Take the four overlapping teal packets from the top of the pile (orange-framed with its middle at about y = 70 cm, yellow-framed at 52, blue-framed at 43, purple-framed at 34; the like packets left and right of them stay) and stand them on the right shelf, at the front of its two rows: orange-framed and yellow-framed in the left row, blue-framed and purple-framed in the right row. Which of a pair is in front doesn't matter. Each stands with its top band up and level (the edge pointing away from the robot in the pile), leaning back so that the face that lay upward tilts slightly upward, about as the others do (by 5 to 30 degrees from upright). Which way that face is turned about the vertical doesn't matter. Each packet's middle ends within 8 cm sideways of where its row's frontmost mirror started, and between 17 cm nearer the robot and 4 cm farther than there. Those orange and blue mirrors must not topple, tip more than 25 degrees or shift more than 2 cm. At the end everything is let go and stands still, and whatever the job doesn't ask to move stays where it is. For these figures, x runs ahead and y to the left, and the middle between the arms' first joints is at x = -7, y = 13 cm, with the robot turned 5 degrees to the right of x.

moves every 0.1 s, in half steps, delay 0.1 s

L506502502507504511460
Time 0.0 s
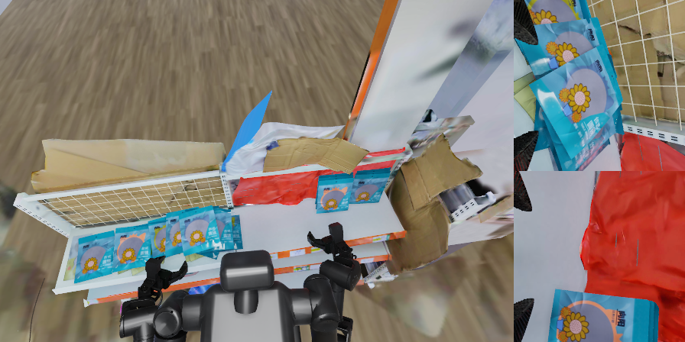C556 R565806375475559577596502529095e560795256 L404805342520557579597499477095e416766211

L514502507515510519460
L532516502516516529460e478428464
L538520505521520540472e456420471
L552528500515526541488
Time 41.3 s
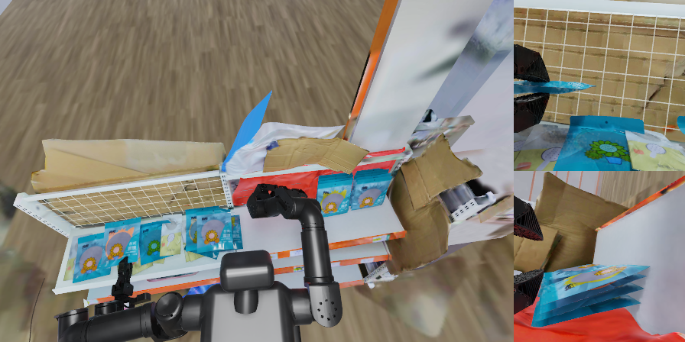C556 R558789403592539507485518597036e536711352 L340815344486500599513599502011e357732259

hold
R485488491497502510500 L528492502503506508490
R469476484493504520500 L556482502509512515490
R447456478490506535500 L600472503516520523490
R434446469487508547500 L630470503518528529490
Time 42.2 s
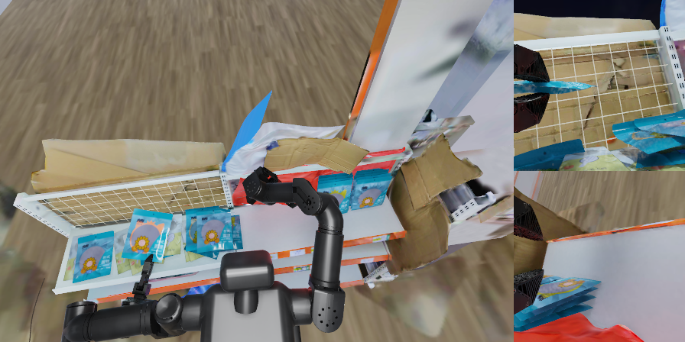C556 R539777392565575491482527595036e549693347 L375806345518481597482596522011e356736266

R430460469487508551500 L634488505522534534490
R428464467484508553500e545482481 L631500495522532532490
R430468469484508553500e543486483 L635506489522532536490
R432464473487508549500 L635506491520532533490e512540531
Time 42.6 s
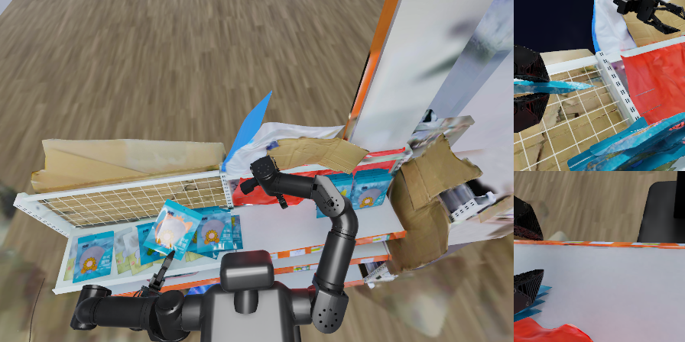C556 R524770384532592478477530592036e560689343 L402802347546473585466583545011e357741279

R430472469485508551500 L621504494520532535490e510530525
R428482467484508553500 L615506494520530535490
R438488472485508547500 L615506496520530535490
R446492472485506539500e534524496 L614500504522532534490
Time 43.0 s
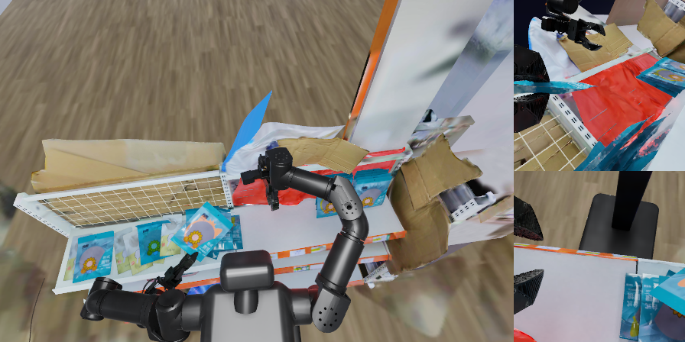C556 R509764378497595467471530591036e569692342 L429803346570477567460565564011e360747286

R461496479490504527500e522514497 L614500506524532536490
R479498491495502518500 L614500506526532536490
R490500495497500508500 L604500505522528532490e509486541
L592502508518524529490e504482526
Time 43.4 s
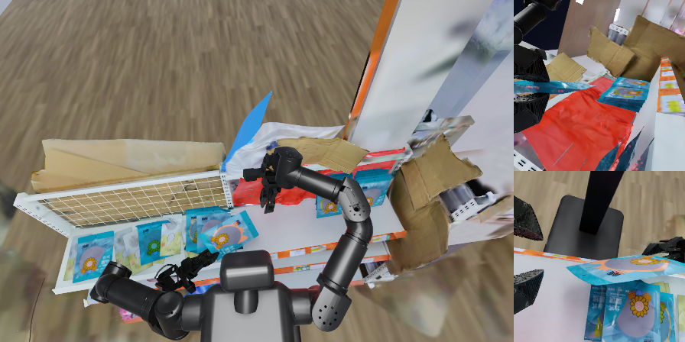C556 R502763375480590462468530590036e574695341 L453804346588489546463543582011e363747299

L559496512515516519490
L539492511511510509490
L520496505506504504490
L508498501
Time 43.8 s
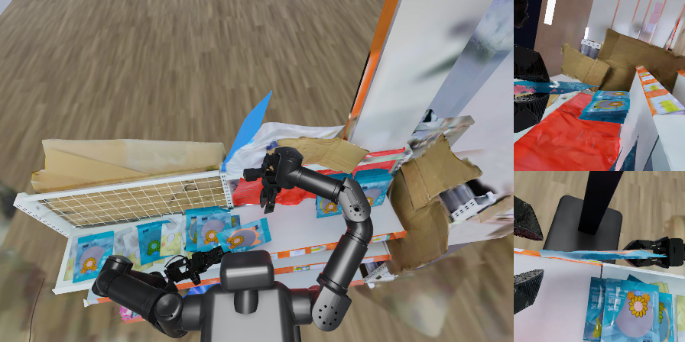C556 R502763374479590462468530590036e574695341 L464804347593497535467532589011e364745303

hold
hold
hold
R496516494
R493532487
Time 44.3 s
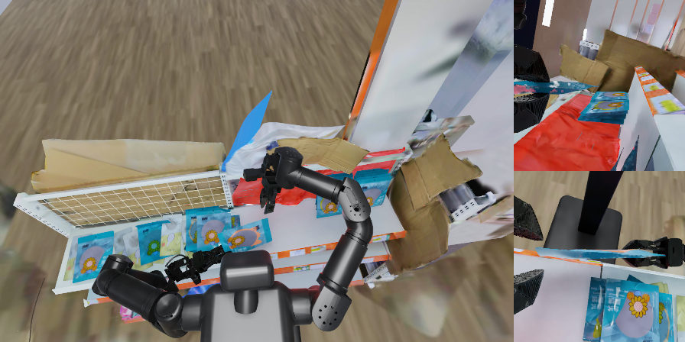C556 R502763374479590462468530590036e574696342 L465804347594497535468531589011e365744304

R492554475498502502500
R490568471
R494554476496500500489
R497536482496500500489
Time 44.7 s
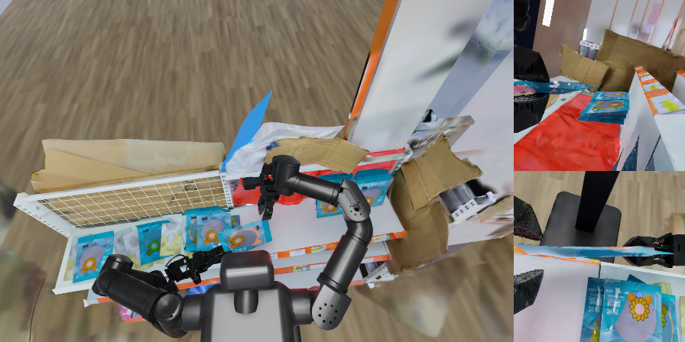C556 R499774370478590462468530590035e575699342 L465804347594497535467531589011e365744304

R499518492500500500467
R500506496500500500471
R502500500500502500482
R502500500500502500491
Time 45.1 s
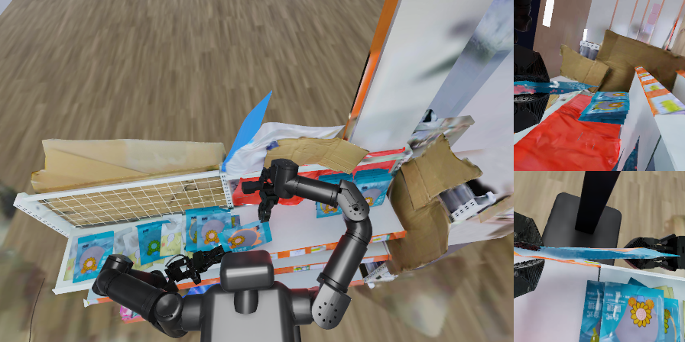C556 R499777369478590461468531589011e575701343 L465804347594497535468531589011e365744304

R502500502500502500491
R502500502500500500491
L498500500498500500537
L496500500498500500537
R516494507503500490491 L472502492500500500531
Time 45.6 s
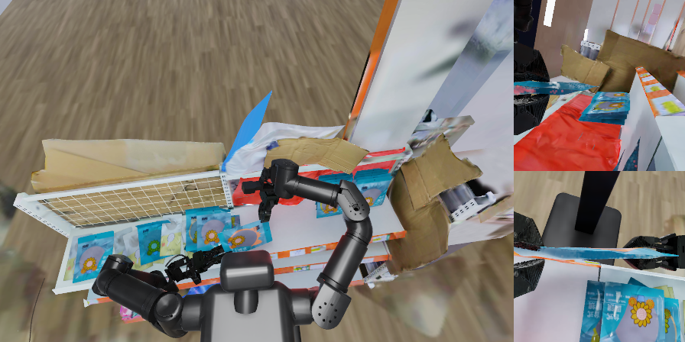C556 R499777369478590462468531590011e575701343 L465803347594496535468531589024e364744303

R529488512505498480491 L451504485500500500514
R549480521512494467491 L417508476500498502505
R564476526517492455491e460454497 L396506471
R568476529517490451491e452452497 L409506480
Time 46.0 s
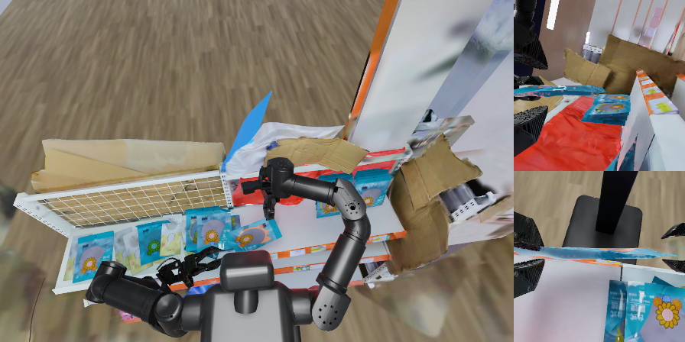C556 R508775372496594466472531591011e571696343 L453803342594495534469532590046e361742297

R567482525515490453491 L437504488
R570488529515492451491 L468500496
R572490529517492451491 L488502501
R572498527515492451491 L498500504
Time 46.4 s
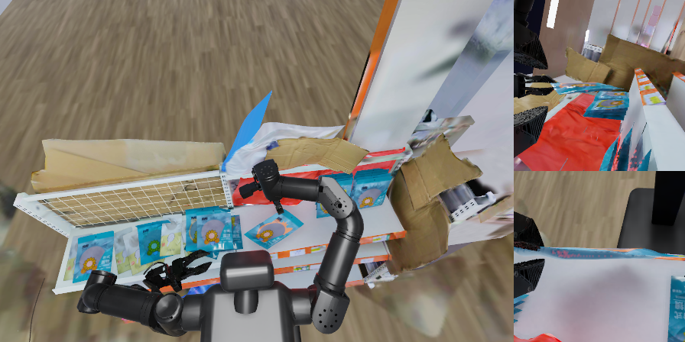C556 R522772378530593478477530593011e561688342 L443804339594496535468531589047e359740290

R574504527515492451491e432470493 L498502504
R576516527515490449491e428482499 L498502504
R578518527515490449491
R578536527513492449491
